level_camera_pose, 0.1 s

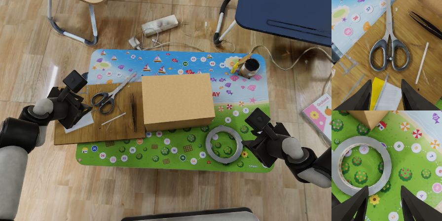R 239 656 127, -36 87 35, 70 0 71, 41. L -240 649 227, 38 84 40, 72 0 -69, 37. Base. Camera 732, 0 95 31, 100 0 0
R560664282464587535570500571041 L440662307538584540572500431037 B500500500

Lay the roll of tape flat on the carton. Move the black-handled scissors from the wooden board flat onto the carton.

R560665283465587535570499571042 L440663307537584540573500431037
